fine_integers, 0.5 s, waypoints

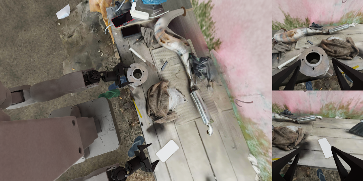R 441 -209 166, 91 10 -40, 12 -99 3, 89. L 441 243 173, 91 -9 -42, -11 -99 -3, 89. Camera 411 32 965, 4 14 -99, 96 -28 0
44089,-20882,16628,-25921,-1878,-16948,8932,44105,24260,17283,26085,-1621,16787,8908

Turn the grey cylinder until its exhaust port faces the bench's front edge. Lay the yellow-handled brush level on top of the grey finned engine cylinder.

43192,-9522,15172,-24265,-8717,-14544,8932,44176,26016,17748,25966,-10845,13658,8908
